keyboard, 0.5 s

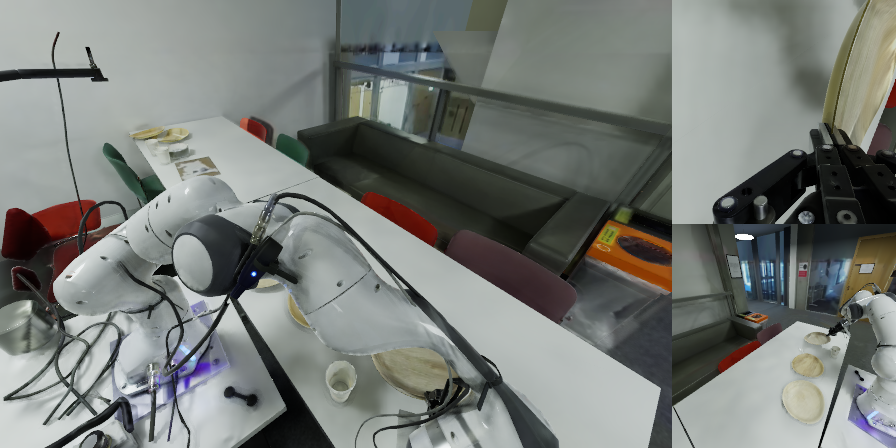R 218 670 241, 6 64 77, 5 -77 64, 2. Camera 771, 1 61 79, 100 -2 0

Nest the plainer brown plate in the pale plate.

> x2
